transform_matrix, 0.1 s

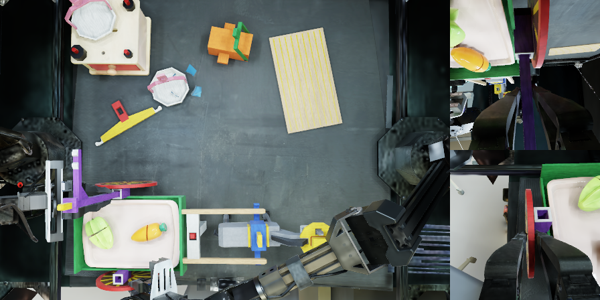R -278 204 128, -2 82 -58, 100 3 0, 7. L -79 250 172, 3 -82 -57, 100 3 0, 11. Camera -3 0 852, 3 1 -100, 0 -100 -1
right matrix: -0.015 1.000 -0.021 -0.278 0.578 0.026 0.815 0.204 0.816 0.000 -0.578 0.128; gripper: 0.007
left matrix: -0.014 1.000 0.028 -0.079 0.574 0.031 -0.818 0.250 -0.818 0.005 -0.575 0.172; gripper: 0.011

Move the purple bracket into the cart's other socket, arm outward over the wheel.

right matrix: -0.018 1.000 -0.026 -0.281 0.580 0.032 0.814 0.203 0.815 -0.001 -0.580 0.127; gripper: 0.000
left matrix: -0.011 1.000 0.025 -0.079 0.576 0.027 -0.817 0.249 -0.817 0.006 -0.576 0.169; gripper: 0.000
